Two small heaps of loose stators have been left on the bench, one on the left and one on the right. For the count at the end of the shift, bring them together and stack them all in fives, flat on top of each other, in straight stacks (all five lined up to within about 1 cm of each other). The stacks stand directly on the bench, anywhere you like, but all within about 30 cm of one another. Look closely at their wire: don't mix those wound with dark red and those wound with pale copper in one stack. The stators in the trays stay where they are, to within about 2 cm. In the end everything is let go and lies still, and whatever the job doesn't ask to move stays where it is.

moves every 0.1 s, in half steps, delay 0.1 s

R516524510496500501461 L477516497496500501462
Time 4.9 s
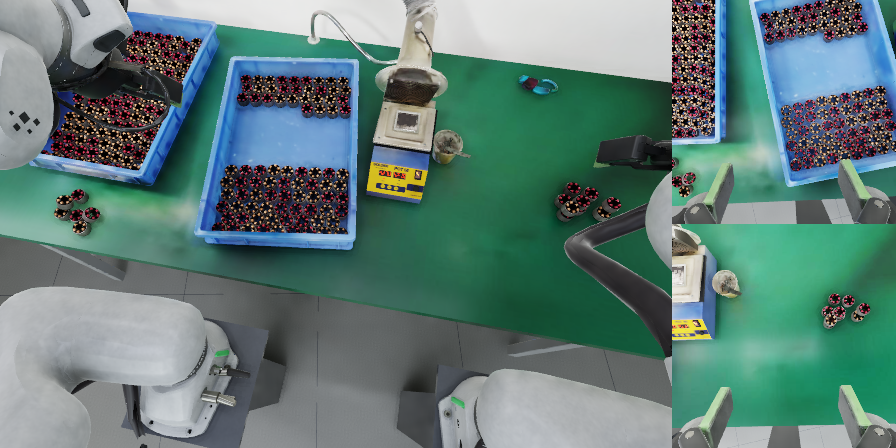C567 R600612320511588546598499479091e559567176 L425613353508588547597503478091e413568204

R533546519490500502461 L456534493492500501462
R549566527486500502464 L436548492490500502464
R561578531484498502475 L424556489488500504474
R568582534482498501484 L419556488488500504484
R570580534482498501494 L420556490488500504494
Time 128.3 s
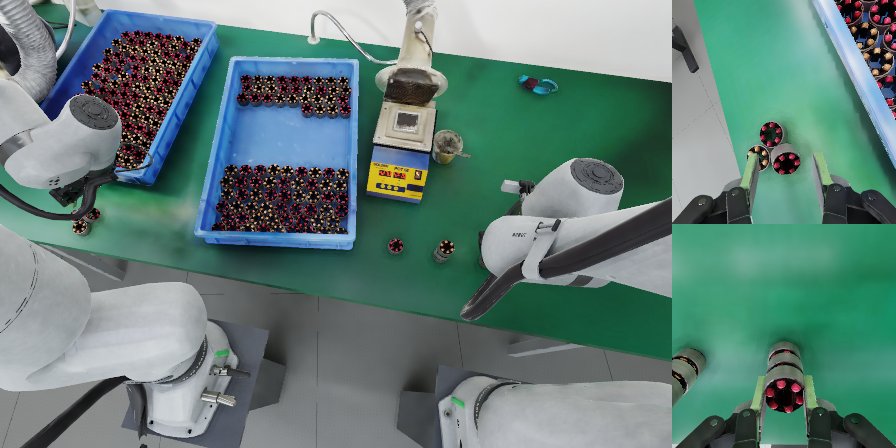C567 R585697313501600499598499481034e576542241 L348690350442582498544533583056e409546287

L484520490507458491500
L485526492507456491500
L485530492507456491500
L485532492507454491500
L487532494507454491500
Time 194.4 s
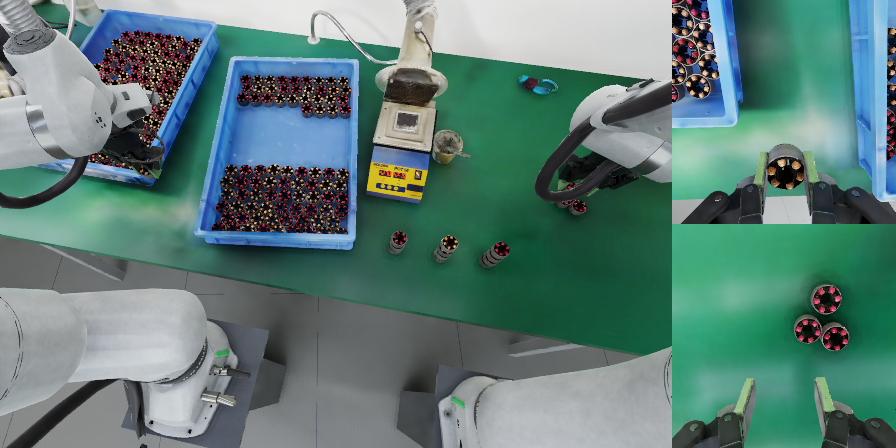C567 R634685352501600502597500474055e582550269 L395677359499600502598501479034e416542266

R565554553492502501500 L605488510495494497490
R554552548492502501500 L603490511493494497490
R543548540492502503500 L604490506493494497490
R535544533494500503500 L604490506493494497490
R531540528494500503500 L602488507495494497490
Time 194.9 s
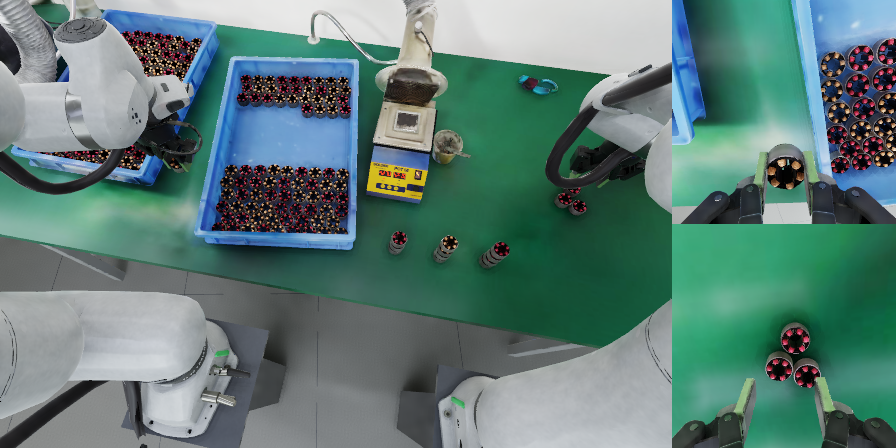C567 R644690359502600501596498472055e585556279 L412675362499600502598501479034e419542265

R519536519495500505500 L604486506495494497490
R510530513495500505500 L606486506493494497490
R503528508495500505500 L602486505493494497490
R501526504495500505500 L604486504493494497490
R498524502495500505500 L606486502493492497490
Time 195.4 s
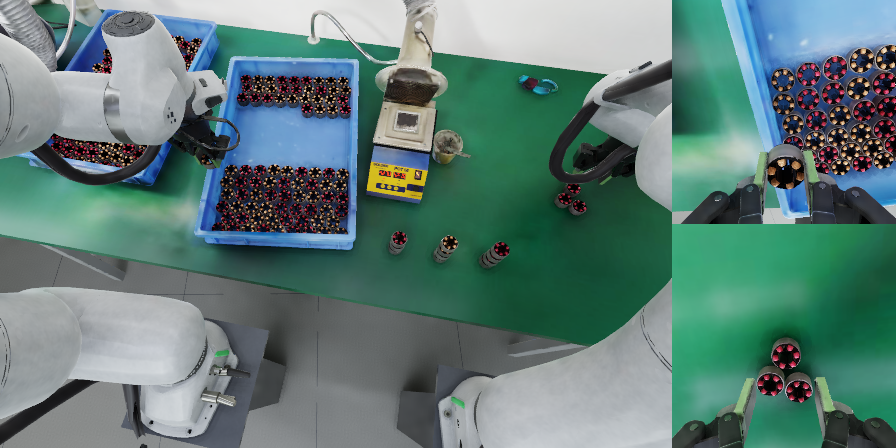C567 R647691361502600501596498472055e586559282 L430674363500600503598501478034e421542265

R498524502495500505500 L604486502493492497490
R500524502494500503500 L607488498493494497490
R500526502 L609488498494494499490
R500526502 L607490496492494499490
R500526500494500503500 L608492494492494499490
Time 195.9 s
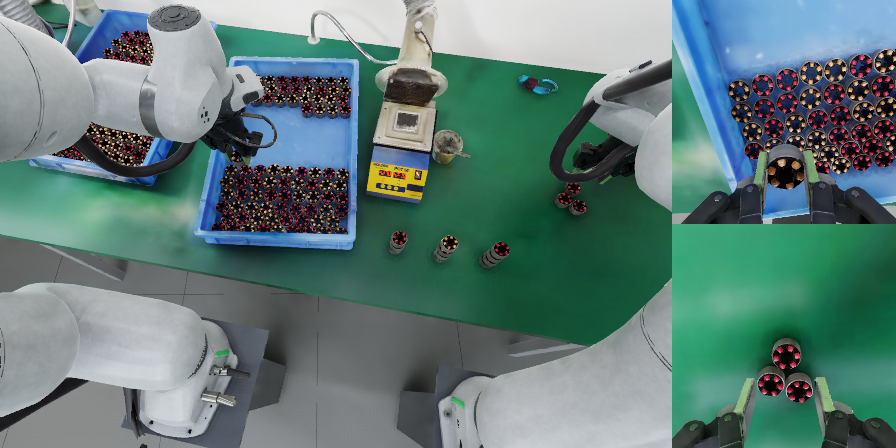C567 R647691362502600501596498472055e586559282 L447671363500600504598501479034e423542265

R500526500494500503500 L610492491491494497490
R500526500 L608496492491494497490
R500526500 L609496487491494497490
R500526500 L609498485490494500490
R500522502 L609498485490492500490
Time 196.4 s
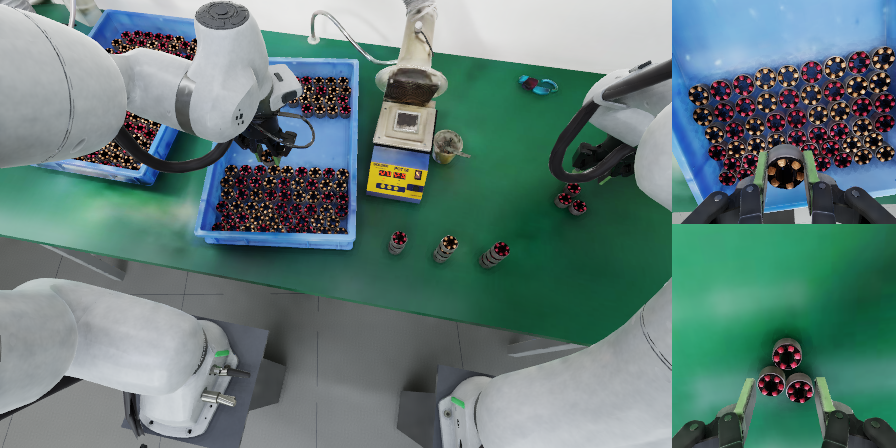C567 R646692361501600500596499473055e587560283 L464669360500600504598501478034e425542265

R502516502 L611498483490492500490
R502508502 L612498481490494498490
L608498479490494498490
L610498475490494498490
L611498471492494499490
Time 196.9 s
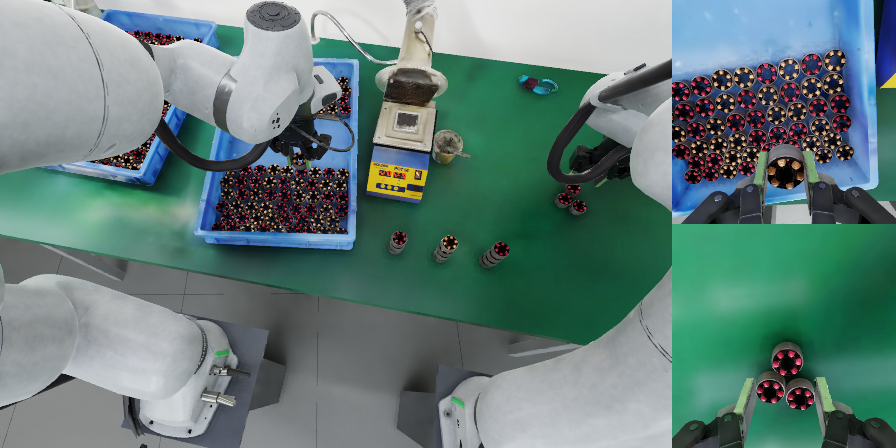C567 R647694362501600499596499473055e588561284 L481667357501600504598500479034e428542267

L609498471492494499490
L610500467490494500490
L608500465490494500490
L604502466490494502490
L606504464490494502490
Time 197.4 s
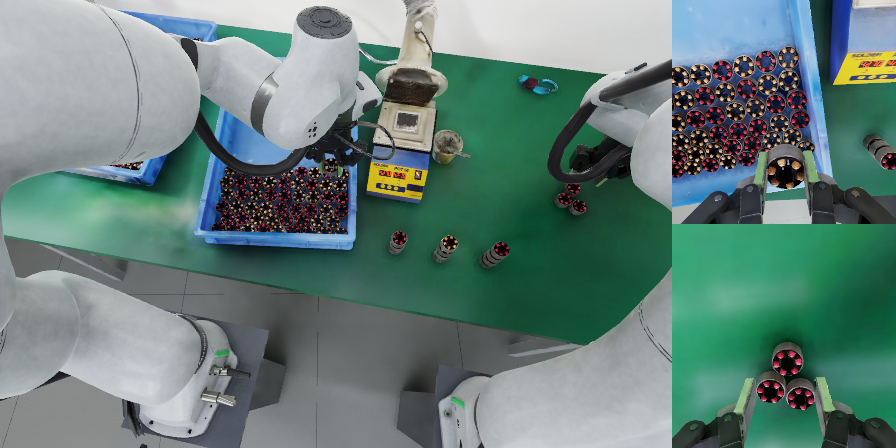C567 R647694362501600499596499473055e588561284 L498665351501600504598500479034e431542269

L607506461490494502490
L603508462492494501490
L601510460492494503490
L601512458492494503490
L597512461492496503490
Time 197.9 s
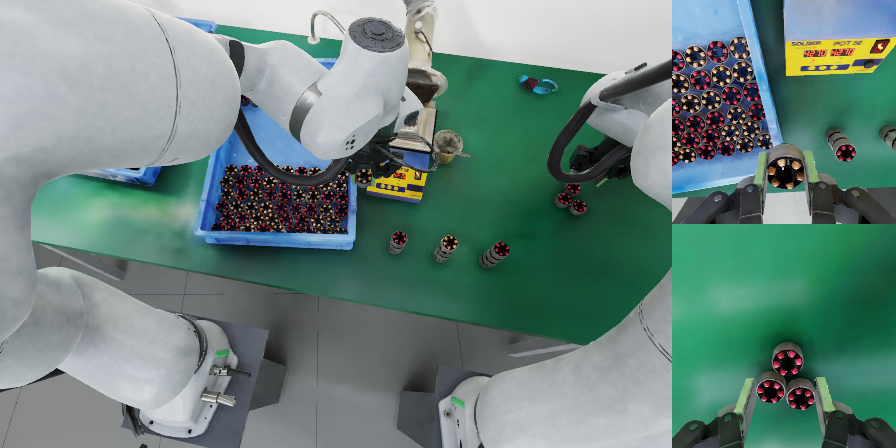C567 R647694362501600499596499473055e588561284 L515665343503600503598498480034e435543273

L599516459493496505490
L599518457495496505490
L595522457495496505490
L596524453495496505490
L596524453495494505490
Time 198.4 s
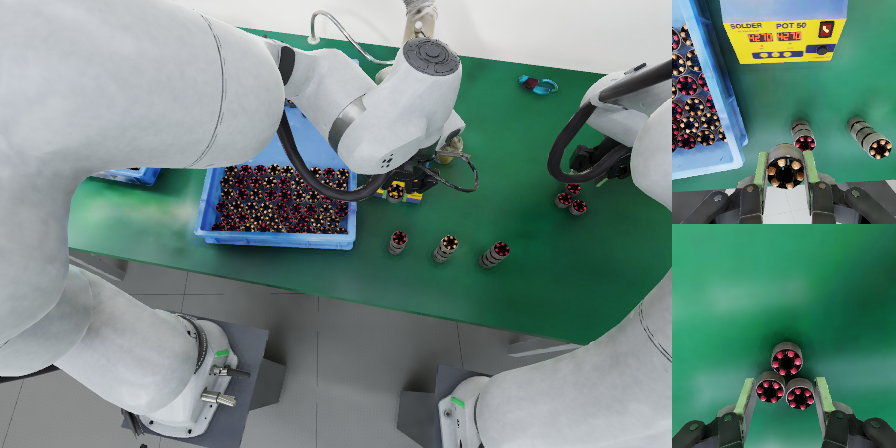C567 R647694362501600499596499472055e588561284 L530666335503600503598498479034e440545277

L594524453495494505490
L594526451495494505490
L593526449495496505490
L588526452495496505490
L568524465495496505490
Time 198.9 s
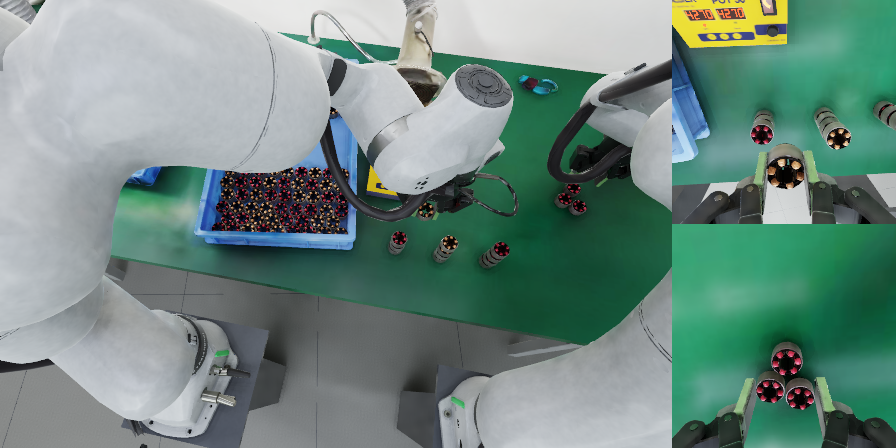C567 R647694362501600499596499472055e588561284 L544668325503600502598497479034e446547282

L558522471495494505490
L551520476495494507490
L549518476497494507490
L545518477497496507490
L541518478497496507490
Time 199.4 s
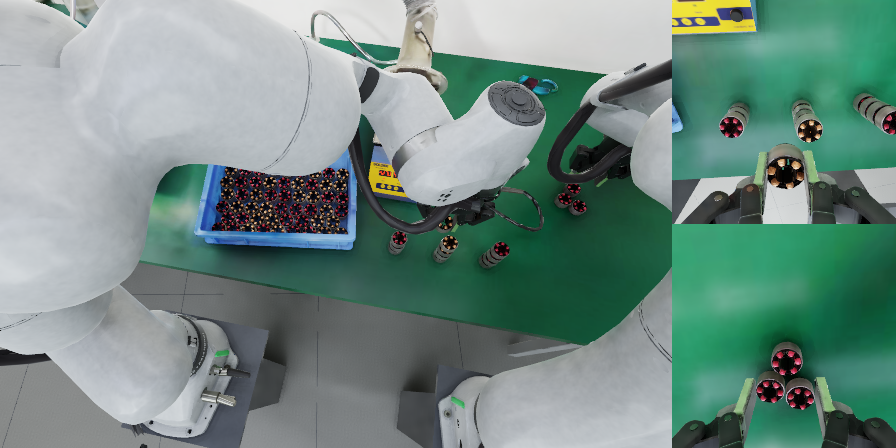C567 R647694362501600499596499472055e588561284 L552670320503600501598497479034e450550285

L534518483497496507490
L532518485497496507490
L530516485497494507490
L530516485497494507490
L528516486497496505490
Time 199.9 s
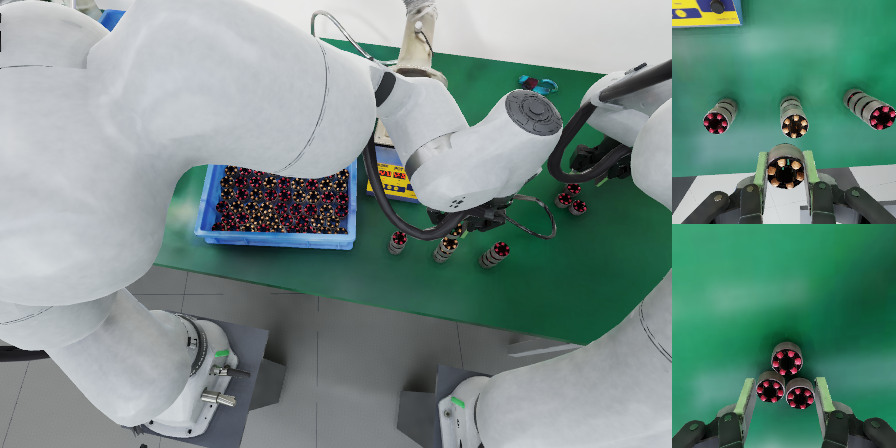C567 R647694362501600499596499472055e588561284 L555670318503600501598497479034e452551286

L523516490499496504490
L517516493499496506490
L514516496499496506490
L514514496499496506490
L514514496499496506490
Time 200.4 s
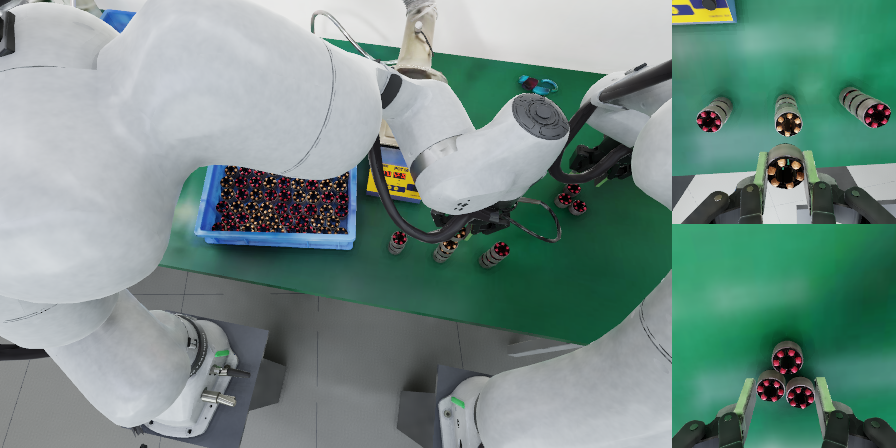C567 R647694362501600499596499472055e588561284 L557671317503600501598497479034e453552287

L514514496499496504490
L514514496497494505490
L512514496497494505490
L512514496497494505490
L512514496497496505490
L512514496497496505490
L512514496497496505490
L512514496497496505490
L512514496497496505490
L512514496499496504490
L510510497
L506506501
L503502504
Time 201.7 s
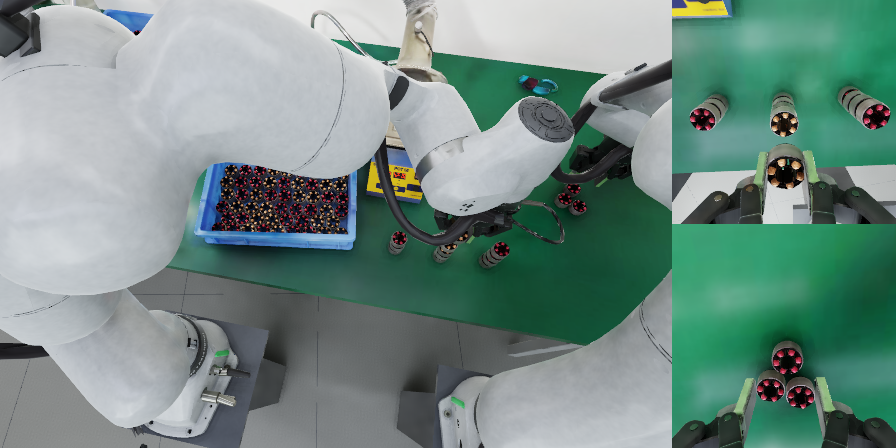C567 R647694362501600499596499472055e588561284 L558672316502600499598498481034e455553288

L499500506
L499498504
L499498504
L499500504
L497500505
L497500505
L497500505
R505524503 L502520510
R509544507 L504536516
R511554508 L508542515
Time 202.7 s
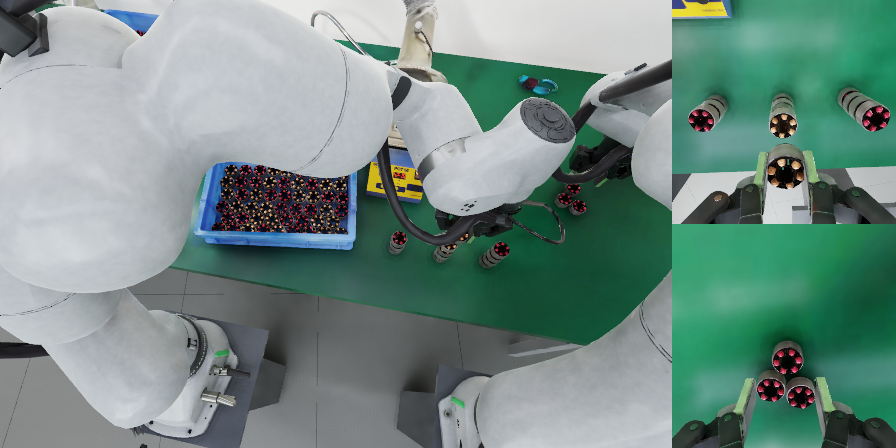C567 R646695361500600498596499472055e588562285 L558674316501600500598499481034e456554289

R514564510 L510544513
R512564512 L513540508
R512558514 L513534506
R511550517 L513528504
R511538519 L511520504
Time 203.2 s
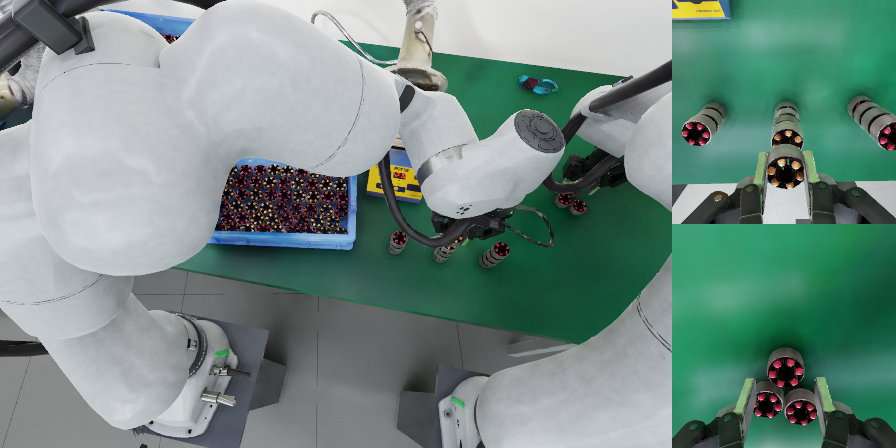C567 R646703360501600497596498473055e589564288 L558681317499600499598501481034e459556292

R511534521 L511516504
R511532521506500501500 L511514504
R511534521506500501500 L511516504
R509530519 L509512503
R509526517 L506508501
